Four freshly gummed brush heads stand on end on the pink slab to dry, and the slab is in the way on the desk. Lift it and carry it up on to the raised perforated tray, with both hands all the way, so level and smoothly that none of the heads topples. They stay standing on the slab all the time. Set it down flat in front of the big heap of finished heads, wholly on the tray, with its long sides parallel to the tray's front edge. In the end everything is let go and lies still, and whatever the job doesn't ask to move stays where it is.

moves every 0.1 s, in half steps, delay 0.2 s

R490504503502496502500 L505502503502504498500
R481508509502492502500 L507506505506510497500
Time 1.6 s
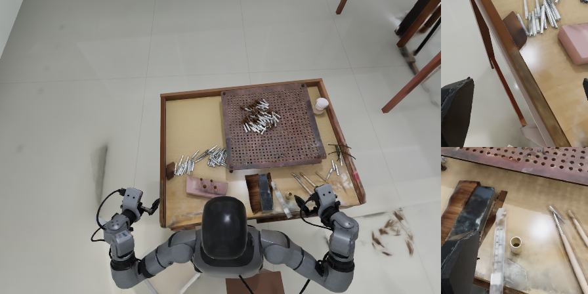C566 R572698301467560573592502539080e581692235 L434705300527563573594498467080e427699236

R452520519507480503500 L520514513513526492500
R427530527509468505500e501520506 L529520520519538489500
R404538531511462506500e500524510 L536526527521550489500e506522497
R395542528511458508500 L541530528519556491500e500518510
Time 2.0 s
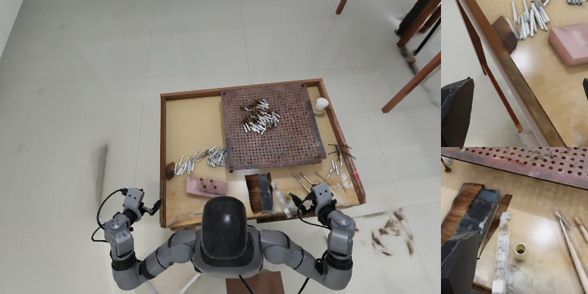C566 R568700303462558573589502545080e582695236 L437707301537558573590495458080e427701235

R383546526511458508500 L545536530517562493500
R380552520507458507500 L547538529516566496500
R380554512505462503500 L547542527510568502500
R382552506502464502500 L544544526507566505500
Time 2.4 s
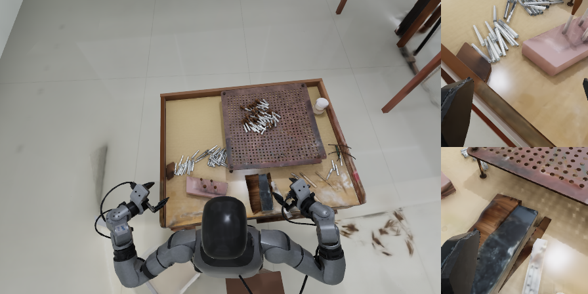C566 R551708308444551566577501564080e582700240 L444712306564546561571496429080e427705238

R391550498502468500500 L542542522501564510500
R396550494500472498500 L539542520500560512500e479464576
R407546488498476498500 L535540515498556514500e485456573
R412544483497478496500e503502558 L532534513498552510500
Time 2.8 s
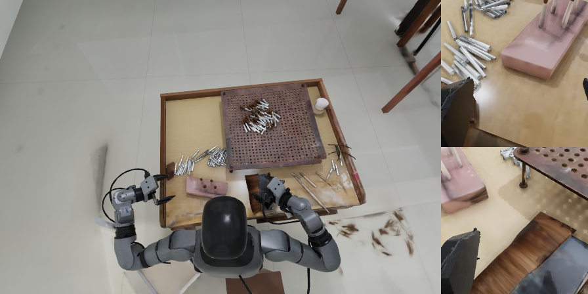C566 R532716311432548555562500578080e583704249 L452719312581547534538502408080e424705250

R426538481495484497500e500502555 L528526512498544510500
R432534478495486497500 L524528509494538511500
R442528478496488499500 L517530504492532515500
R448528476493488497500 L515526506494530515500e509498547
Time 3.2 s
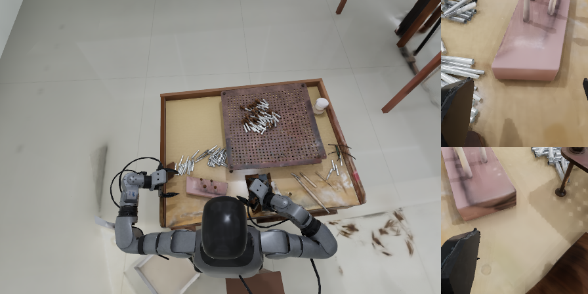C566 R518723310428550548554498584080e583706259 L458723315584554509508504400080e422700263

R458524476493490497500 L510522502496524513500e508486539
R462518475495490497500 L509516503496520511500
R473512480497492496500e493502523 L506508501497514507500
R479506483498494498500 L507500503500510502500
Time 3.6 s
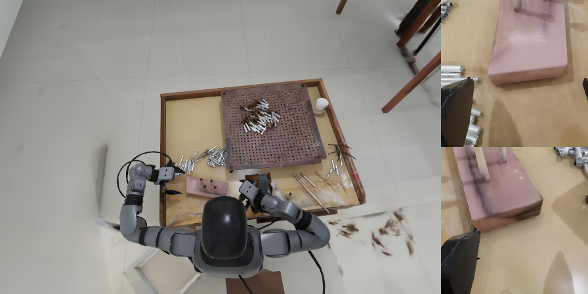C566 R510727308427552544551499586080e581709267 L460728316579561493491501400080e424700272

R486500486 L504496501
R490496487 L503490504
R492494489502494502500 L503486506
R493494491502494502500 L501484506
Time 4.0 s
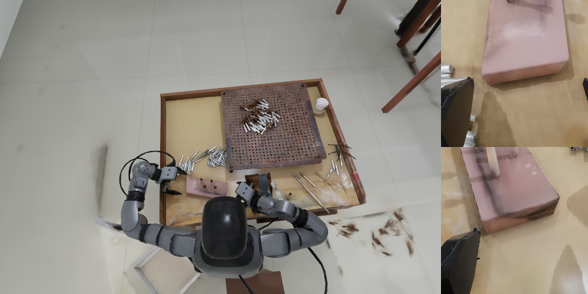C566 R508729307427554542550500587080e580710270 L461730316577562487485497401080e425699274

R491494491502494502500 L501484506
R493494493 L501490504
R495494493 L501494504
R495496493 L500496502
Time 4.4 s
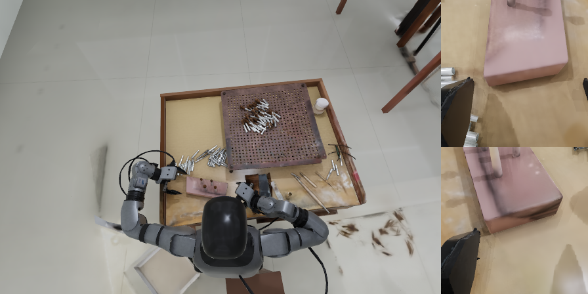C566 R508729307427554541549501587080e580709270 L461729316577562488485499401080e425699274

R495496493
R495496493
R495496493
R495496493
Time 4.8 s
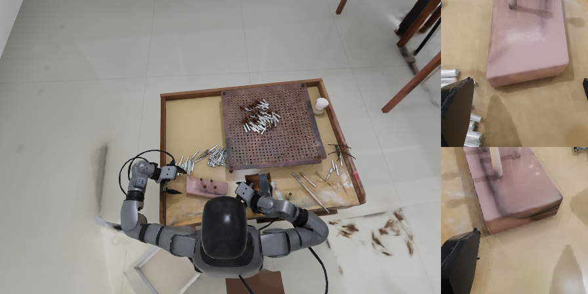C566 R508728307427554541549500587080e580709270 L461729316578562488485500401080e425698274

R495496493
R495496493
R495496493
R497496494
R497498492
R497498492
R495496493
R495496493
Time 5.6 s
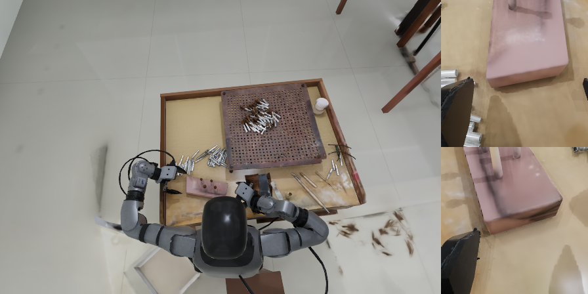C566 R508728307426554541549500587080e580709270 L461729316578562488485500401080e424698274

R495496493
R495496493
R495496495
R495496495
R495496495
R490500500502500500500 L506502499
R484504502 L512502498
R474512502 L522508497500502500500
R472518504 L528512496
R481518507 L522512497
R490524514493506495500 L519514495e501490504
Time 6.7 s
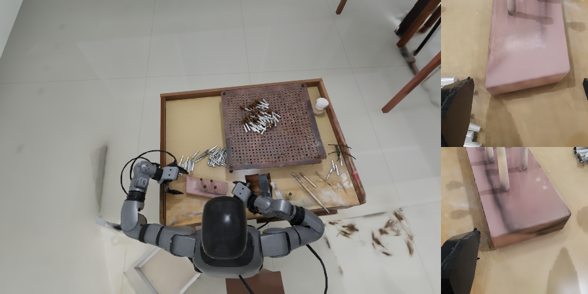C566 R503728307425551541548499588080e578712273 L463729316578562488484501401080e424698274

R495526519493508495500 L519516495e501488504
R495528521493510497500 L521514493
R504528526491512495500 L516512496
R509528531493512493500 L510508499498502500500
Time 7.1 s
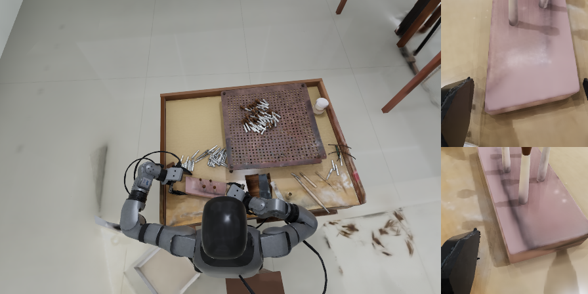C566 R499728305423550540545498589080e574715277 L467731315577562488484500401080e424697274

R509530531491512493500 L510508499
R509532533491514493500 L512510498
R511532535491514493500 L510510499
R514534536491514491500 L508508499
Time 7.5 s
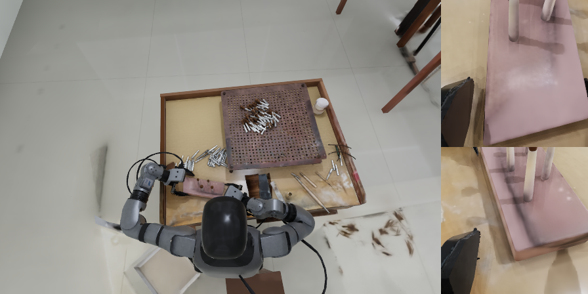C566 R497728305422549539544498590080e573716278 L469732315577562487483500401080e424697275

R516534538489516492500 L508508499
R516534536489516492484 L506508499500500500477
R518536536487516492484e503492506 L504508499500500500477e501490504
R520536535487516492491e505492505 L502506500500500500488e501488504
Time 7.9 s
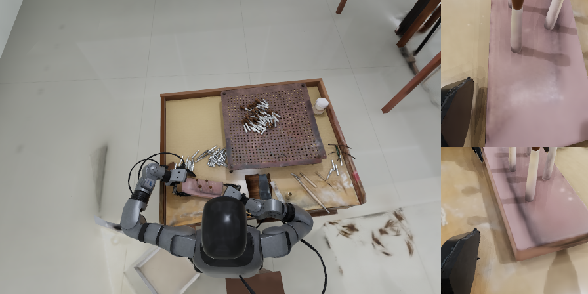C566 R495728305422548539543497590076e572717279 L470733315577562487483500401075e424697275

R517534534487516492500 L502506498498500500491
R518534536487516494500 L502506498498500500491
R518534536487516492500 L502506500498500500491
R518534536487514492500 L502504500
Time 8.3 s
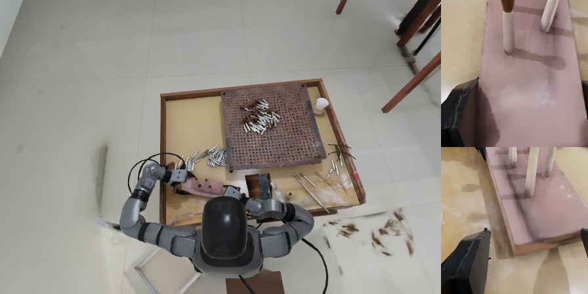C566 R496728305423549541544496590064e572716279 L470733315577562487483500401066e424696275

R517534534487514492500 L502504500
R519532533487514494500 L502504500
R519532533487516494500 L502504500
R520532535487516492500 L502504500
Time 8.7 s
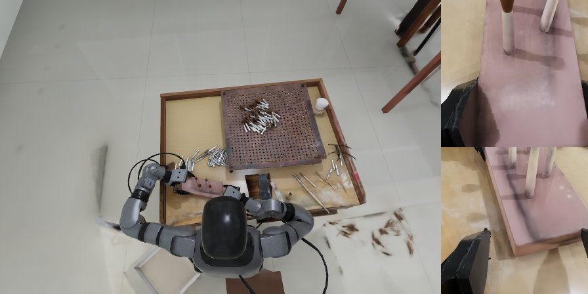C566 R496728305423549541544496590064e572716279 L470733315577562487483500401066e424696275

R519532532489514492500 L502504498
R519530530489514492500 L502504498
R517524534493514493500 L502504498
R517520530495512495500 L502504498
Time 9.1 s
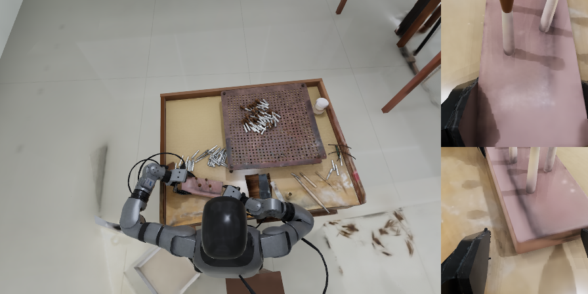C566 R496730305423550539545498589064e572716279 L470733315577562487483500401066e424696275

R511514521497508496500 L502504498
R508508513498506498500 L502504498
R503504508 L502504498
R501500504 L500504498
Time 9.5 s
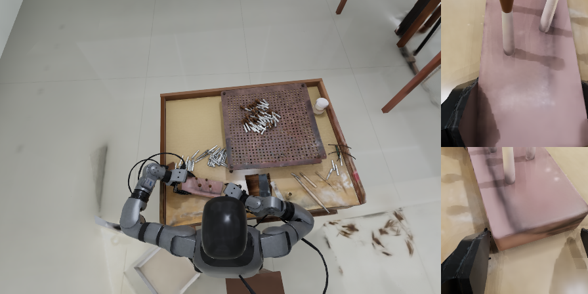C566 R497732308426553541548500587064e572716279 L470733315577562487483500401066e424696275

R503500504 L500504498
L500504498
L500504498
R500500502502500500515 L500504498
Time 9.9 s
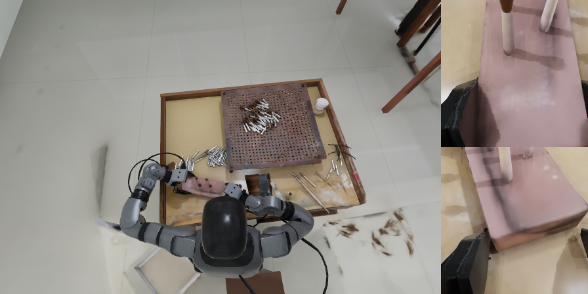C566 R497732309426553541549501587064e572716279 L470733315577562487483500401066e424696275

R500500502502500500515 L500504498
R500498500500500500509 L500504498
L498504498
L498504498
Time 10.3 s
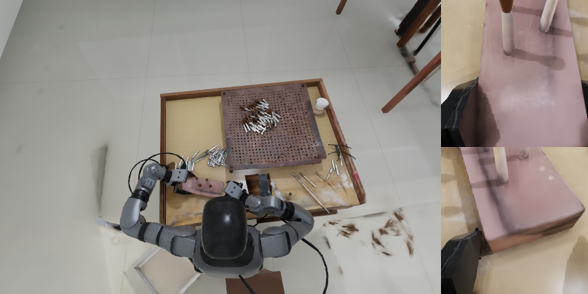C566 R498732309427553542550500587078e572716279 L470733315577562487483500401066e425696275

L498504498
L498504498
R494500501 L500504498
R488500504 L500504498
R484500504 L498504498
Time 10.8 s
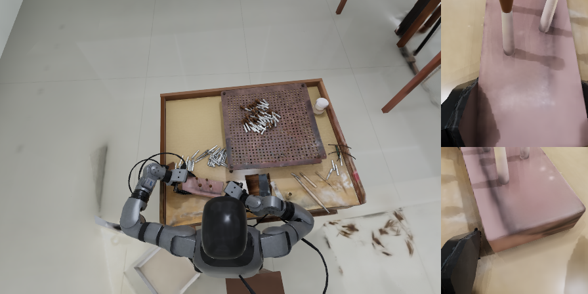C566 R498732309427553542550500587079e572716279 L470733315577562487483500401066e425696275

R486504502 L498504498
R486506502 L498504498
R488506502 L498504498
R488504500 L498504498
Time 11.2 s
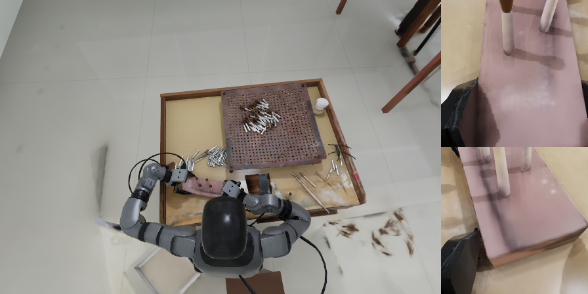C566 R495732310426553543550500587079e570717281 L470733315577562487483500401066e425696275

R490504500 L498504498
R492502499500498498485 L500504498
R496504499500498498485 L498504498
R500502500500500498491 L498504498
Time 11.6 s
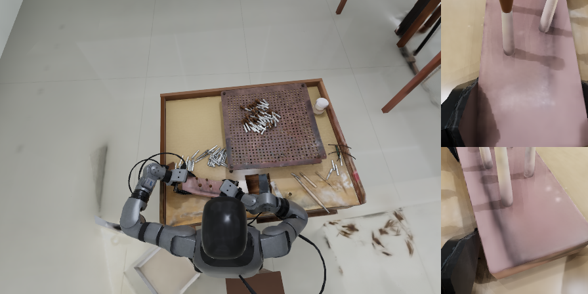C566 R493732311426553542550500587076e568718283 L470733315577562487483500401066e425696275

R500502500500500500491 L500504498
R500502500500500500491 L498504498
L498504498
L500504498
L500504498
L500504498
L500504498
L500504498
L500504498
L500504498
R500500500 L500500498
R500496500 L500494498
R504488501500498500490 L504488497498498500490
R509482503 L508482497
R513472506502494500490 L514470500500492500490
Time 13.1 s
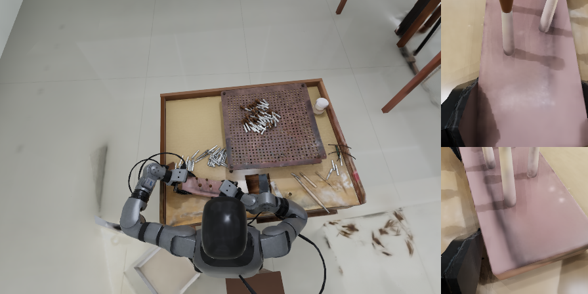C566 R493732310426553541549500587074e568718284 L470733315577562487483500401066e424696275

R517464507502490500490 L516464500502490500490
R524458511502488500490 L522458501502488500490
R526456512502488502490 L526456500500486498490
R531454516500486502490 L531454501500484500490
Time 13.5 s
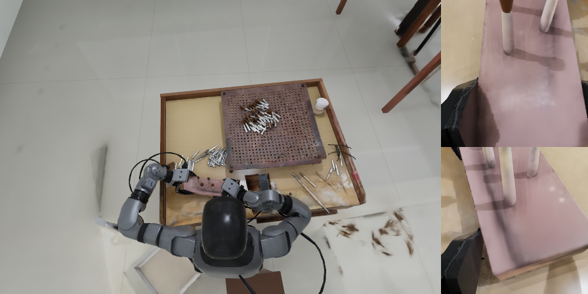C566 R496728311425554538545500589073e570713285 L473729314577563490487500401066e424693274

R533452517500486502490 L533452503500484498490
R540450522502486500490 L539452506500484498490
R542450524502486502490 L542452510500484498490
R545452528502486502490 L545454513500484498490
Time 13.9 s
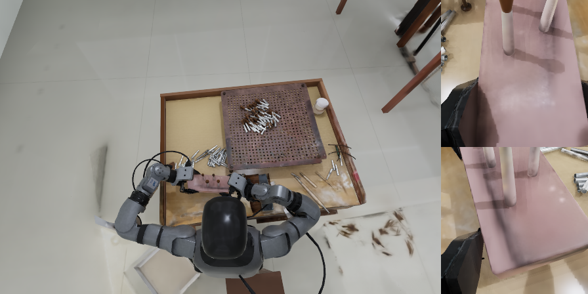C566 R501721313422554531537501593073e576706284 L478722314578563496495500400066e424689273

R547456527502488500490 L547456515500486498490
R549460529502490500490 L551462517500488498490
R551462531502492502490 L554464520501490496490
R553466532504496501490 L554472522501492496490
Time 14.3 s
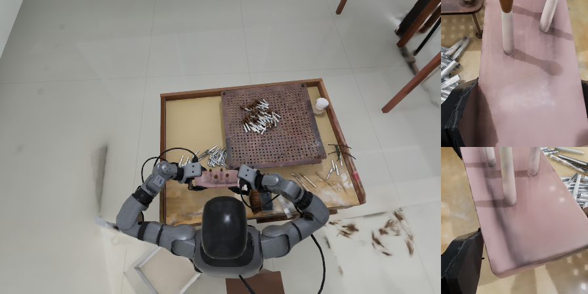C566 R510715317420555524529501596073e580699282 L486715316578563502503499400066e425688277

R554470534 L555474526
R554478534 L555482530
R556484534 L555488532
R556484536505500503490 L558490534
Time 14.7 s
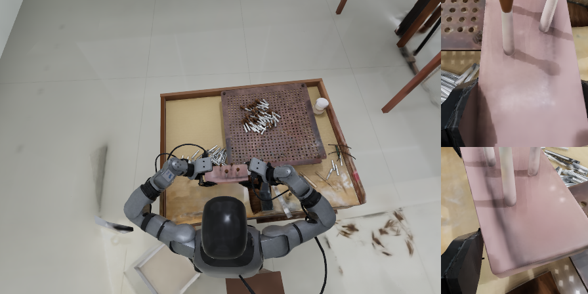C566 R519711321420556521526501597073e582694279 L496712320578563504507499400066e430690286

R557484540507500503490 L558488538
R557486540507500503490 L556490538
R556486538507500503490 L556490538e553510543
R554484538507502503490 L554490536e552508539
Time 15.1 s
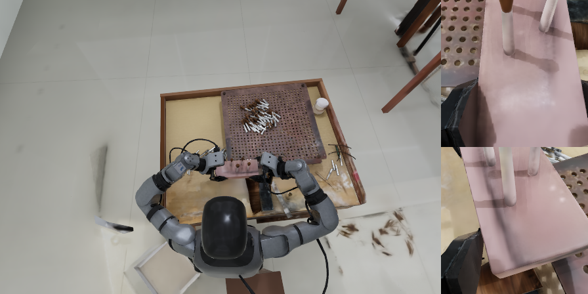C566 R529711326420556520526502597073e583693277 L506712325578563504507498400066e437691295

R552484539507502503490 L548488539
R548482539509502503490 L546486538506498497490
R548486537507500503490 L548488537
R546486536506502501490 L546488536
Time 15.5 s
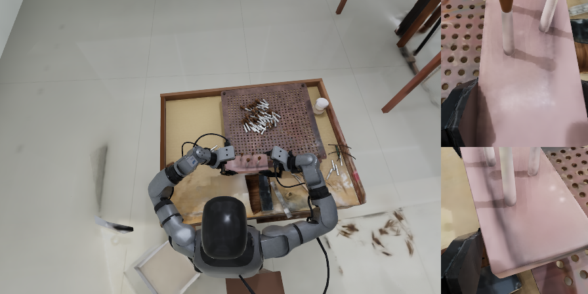C566 R539711332420556520526502597073e582693278 L515712330578562504507498400066e446693302

R546486534506502501490 L544488534
R541486530506502501490 L539490531
R537488529507502503490 L537490529
R532492527505502503490 L532492525
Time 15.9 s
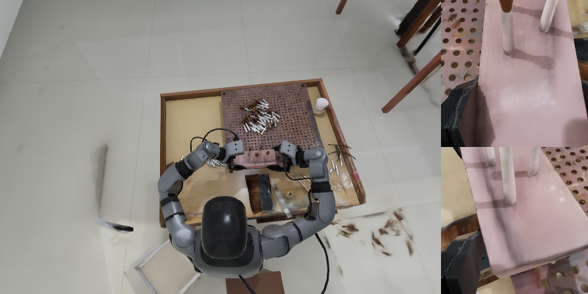C566 R546711337420556520526502597073e580693282 L523712335579562504507498400066e454692306

R530492526 L528494526
R526496522 L524498523
R521498519506502501490 L519500521
R515502516506502501490 L515502518
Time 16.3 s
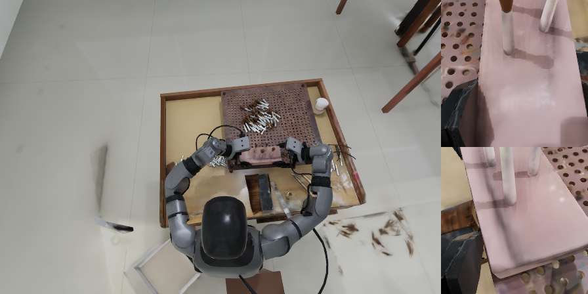C566 R552712341420556520525502597073e578693286 L529713339579561504507497400066e460692307

R510504515507502503490 L510502515
R508504511 L506504511
R503504510 L503504510
R501498508 L501498508
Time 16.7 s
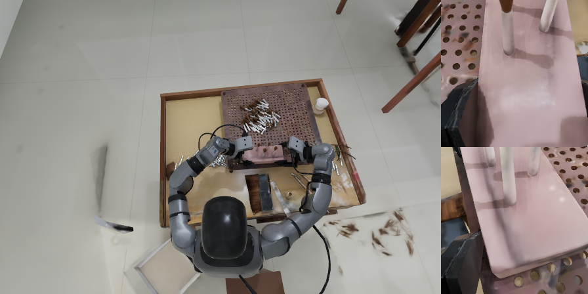C566 R554714343420556520526502597073e576692289 L531715341579561504507497400066e463692308

R501496506506502501490 L501496506
R501500504 L501500506
R501500504 L501500506
R501502504 L499502506
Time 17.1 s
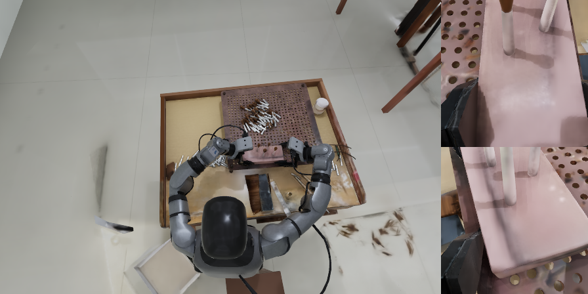C566 R555716343420556521526501597073e576692289 L532717341579561504507498400066e463693308

R501506504e498492502 L499506504
R501506504e498492502 L501506504
R500508502 L499506504
R500506500 L498506502
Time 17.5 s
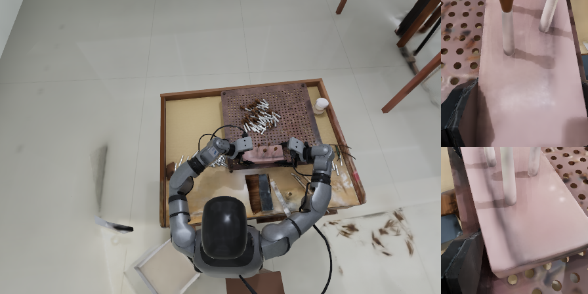C566 R555716343420555522526499597073e576692289 L532717342580560505507500400066e463694308

R500506500 L498506502
R498506500 L498506502
R500506500 L498506502
R500506500 L498506502
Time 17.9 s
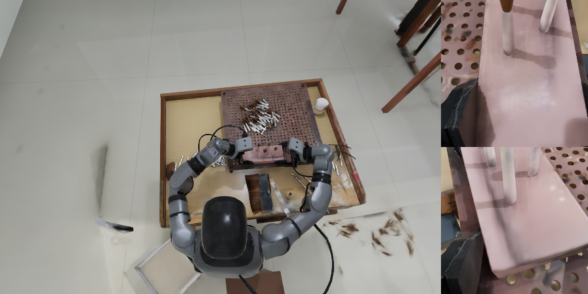C566 R555716344420555522526499597073e576692289 L532717342580560506507500400066e463694308

R500506500 L498506502
R500506500 L498506502
R500506500 L498506502
R500504500498500502514 L498504502498498502515
R500502500498500502507 L498502500498498502515
R504498499498502502505 L494494501500500502510
R510486499 L494482499
R524478496502506502500 L481470497503502495500
